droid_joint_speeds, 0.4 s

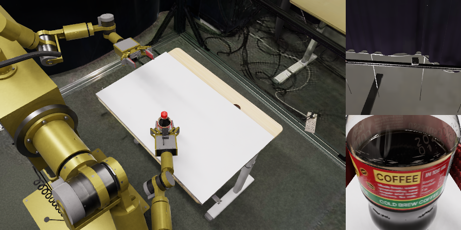R joints -102 59 -140 105 -24 -3 -145, 455 -135 95, 59 74 -33, 78 -62 0, 62. L joints -125 -87 118 -56 -124 78 -83, 481 18 360, -13 -96 26, 99 -14 0, 81. Camera -60 -743 1263, 40 43 -81, 74 -67 1

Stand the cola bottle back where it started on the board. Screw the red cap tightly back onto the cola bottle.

[-0.06, -0.01, 0.04, -0.04, -0.07, 0.06, 0.05, 0.74, 0.00, 0.00, 0.00, 0.00, 0.00, 0.00, 0.00, 0.00]
